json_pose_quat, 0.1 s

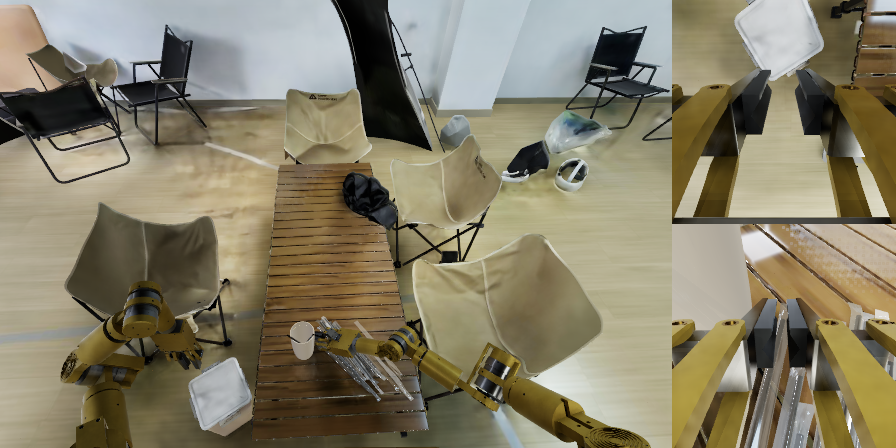R 536 130 28, 43 67 -61, 84 -54 -1, 8. L 350 474 224, -1 0 -100, 3 -100 0, 20. Camera -76 70 1252, 70 -2 -71, -1 -100 2
{"right": {"position": [0.536, 0.130, 0.028], "rotation": [0.214, -0.789, -0.427, -0.386], "gripper": 0.008}, "left": {"position": [0.350, 0.474, 0.224], "rotation": [0.000, 1.000, 0.017, -0.004], "gripper": 0.020}}

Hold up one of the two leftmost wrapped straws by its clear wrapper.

{"right": {"position": [0.534, 0.124, 0.039], "rotation": [0.212, -0.790, -0.426, -0.385], "gripper": 0.001}, "left": {"position": [0.350, 0.474, 0.223], "rotation": [0.000, 1.000, 0.018, -0.005]}}
